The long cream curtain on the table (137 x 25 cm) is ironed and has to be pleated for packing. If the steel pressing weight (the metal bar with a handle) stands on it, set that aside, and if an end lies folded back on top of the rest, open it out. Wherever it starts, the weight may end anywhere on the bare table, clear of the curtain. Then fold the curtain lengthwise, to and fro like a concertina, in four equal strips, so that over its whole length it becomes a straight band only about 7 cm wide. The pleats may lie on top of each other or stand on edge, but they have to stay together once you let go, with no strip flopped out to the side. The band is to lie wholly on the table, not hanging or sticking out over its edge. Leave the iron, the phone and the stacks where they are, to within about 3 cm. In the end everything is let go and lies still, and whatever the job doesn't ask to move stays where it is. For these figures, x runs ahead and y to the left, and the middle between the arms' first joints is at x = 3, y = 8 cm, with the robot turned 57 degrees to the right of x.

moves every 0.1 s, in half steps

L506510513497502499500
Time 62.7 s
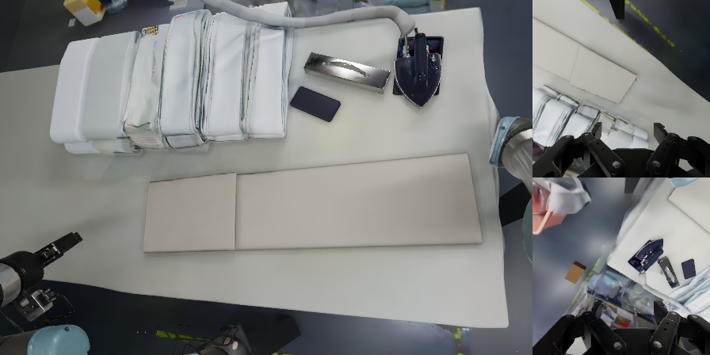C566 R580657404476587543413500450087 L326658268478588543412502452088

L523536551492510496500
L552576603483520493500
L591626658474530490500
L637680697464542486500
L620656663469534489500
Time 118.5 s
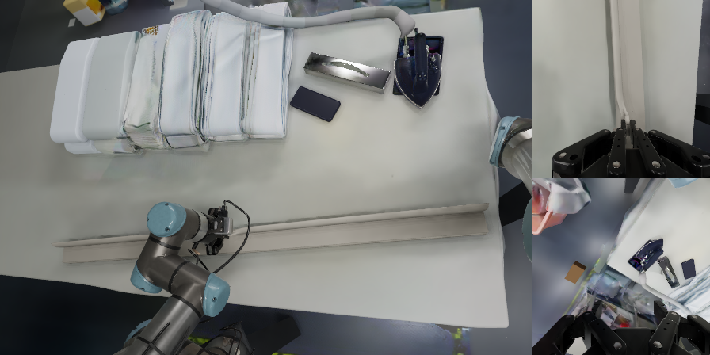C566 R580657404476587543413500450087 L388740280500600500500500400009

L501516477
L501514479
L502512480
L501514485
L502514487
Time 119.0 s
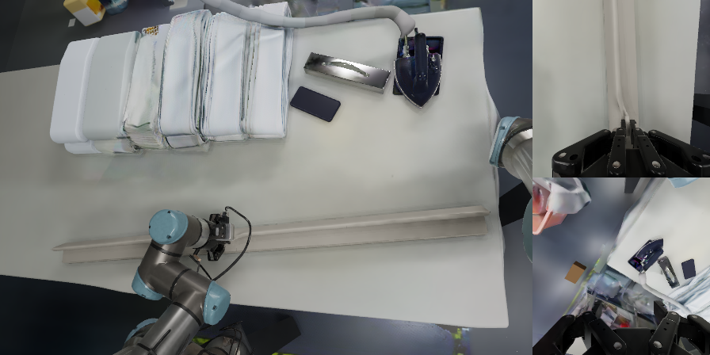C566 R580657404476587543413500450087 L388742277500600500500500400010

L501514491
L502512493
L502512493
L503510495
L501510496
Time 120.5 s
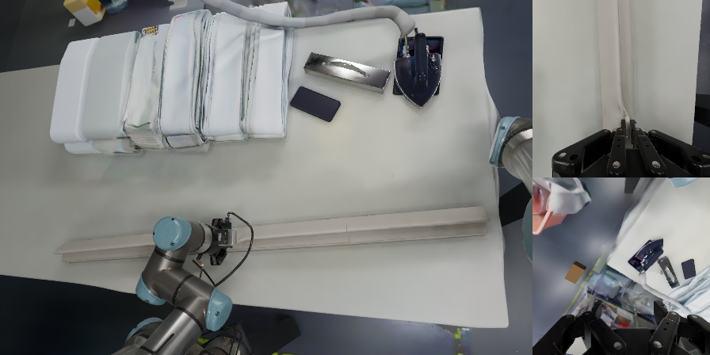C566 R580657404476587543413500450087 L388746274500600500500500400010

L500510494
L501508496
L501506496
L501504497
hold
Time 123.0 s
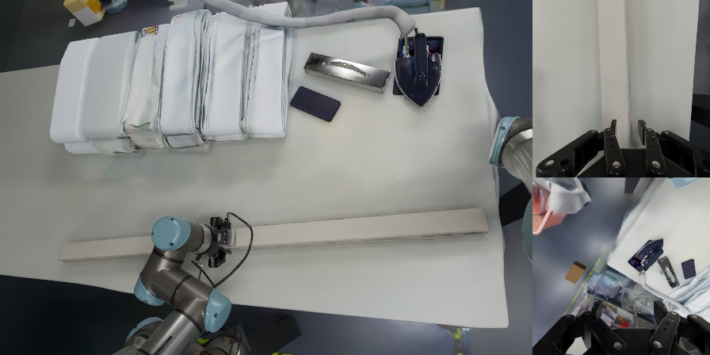C566 R580657404476587543413500450087 L388744274500600500500500400040

L499452498
L499452498
L499452498
L499452498
L499450498
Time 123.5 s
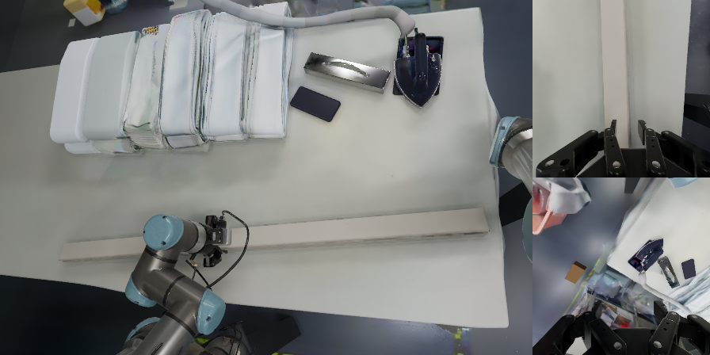C566 R580657404476587543413500450087 L388736274500600500500500400040

L499450498
L500452500
L500464500
L500476500
L499486498
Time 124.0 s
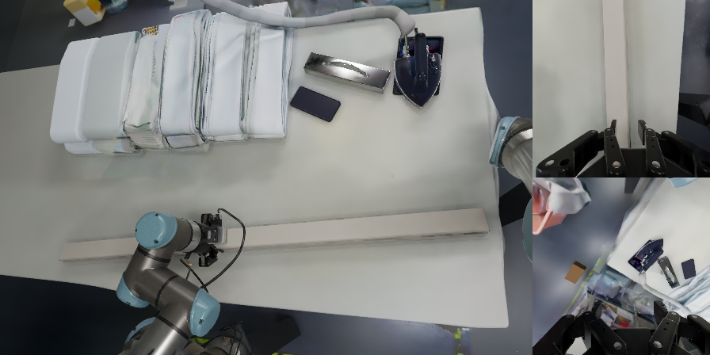C566 R580657404476587543413500450087 L388730274500600500500500400040

L499492498
hold
hold
hold
hold
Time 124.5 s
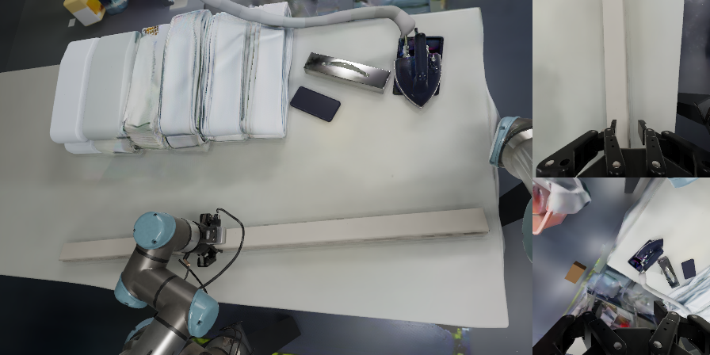C566 R580657404476587543413500450087 L388729273500600500500500400040

hold
hold
hold
hold
hold
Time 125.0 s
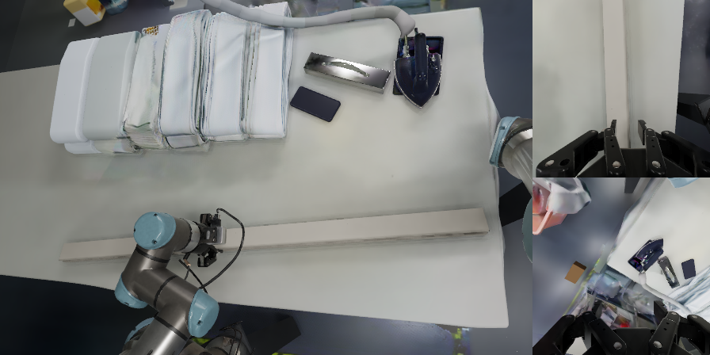C566 R580657404476587543413500450087 L388730274500600500500500400040

hold
hold
hold
hold
hold
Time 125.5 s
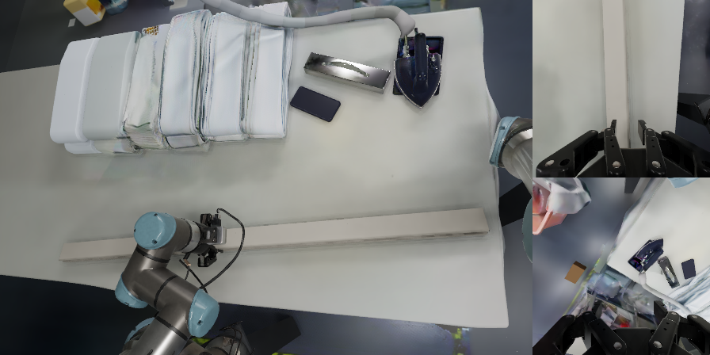C566 R580657404476587543413500450087 L388730273500600500500500400040

done
